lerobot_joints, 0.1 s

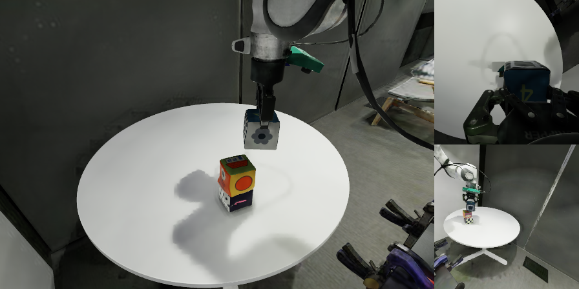R joints 13 11 1 -119 3 131 -38, 564 148 258, 1 3 -100, -79 61 1, 70. Camera 197 529 549, 69 -45 -56, -57 -82 -5
{"j1.pos": 13.0, "j2.pos": 11.0, "j3.pos": 1.1, "j4.pos": -118.5, "j5.pos": 2.7, "j6.pos": 131.0, "j7.pos": -38.1, "grip.pos": 80}

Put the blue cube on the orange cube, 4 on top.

{"j1.pos": 14.6, "j2.pos": 14.0, "j3.pos": 3.0, "j4.pos": -114.3, "j5.pos": -0.2, "j6.pos": 128.5, "j7.pos": -44.2, "grip.pos": 35}
